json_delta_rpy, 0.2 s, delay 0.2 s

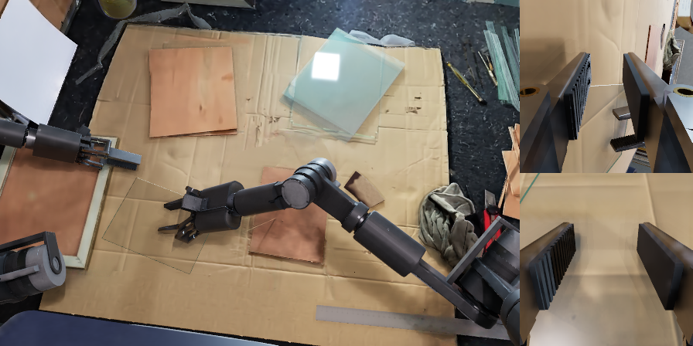R 377 191 24, 0 76 -65, 100 1 1, 45. L 485 292 45, 10 -89 -45, 5 -44 89, 23. Camera 49 -49 975, 43 6 -90, 14 -99 0

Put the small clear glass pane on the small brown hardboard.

{"right": {"position": {"x": -2.7, "y": 0.3, "z": 0.0}, "rotation": {"roll": -0.1, "pitch": -0.1, "yaw": 0.1}, "grip": 0.62}, "left": {"grip": 0.32}}
